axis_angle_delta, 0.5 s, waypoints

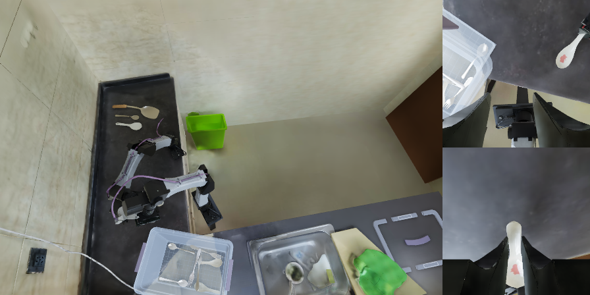R 296 49 49, -9 -9 -99, -60 -79 13, 14. L 255 229 303, 47 -1 -88, -9 -100 -4, 48. Camera 81 564 1363, -23 -40 -89, -87 49 0

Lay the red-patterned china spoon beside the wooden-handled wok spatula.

right position: 0.6 0.5 4.3; rotation: 0.71 -0.70 0.07 3.5; gripper: 0.0
left gripper: 4.8
